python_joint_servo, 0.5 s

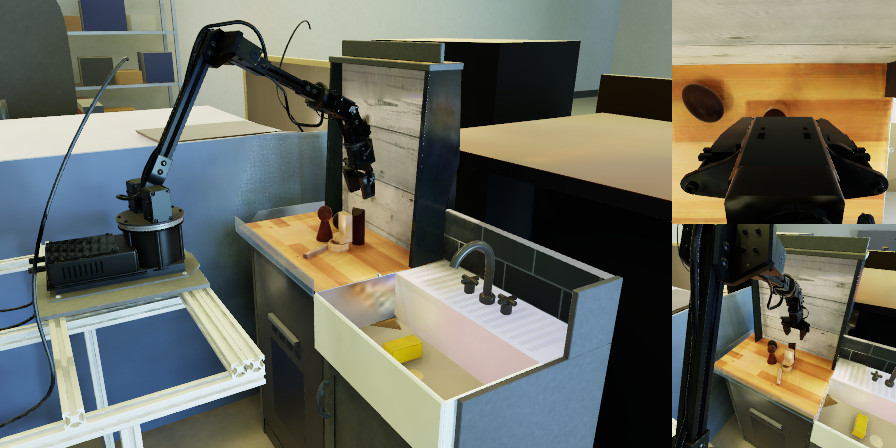R joints 13 29 -4 -2 51 12, 417 88 119, 22 2 -98, 3 -100 -1, 48. Camera -112 -847 421, 43 84 -33, 89 -45 -1
arm.servo_j([0.222, 0.507, -0.077, -0.027, 0.887, 0.203])
arm.gripper.move(0.048)

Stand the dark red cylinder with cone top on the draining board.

arm.servo_j([0.252, 0.552, -0.106, -0.027, 0.877, 0.214])
arm.gripper.move(0.049)
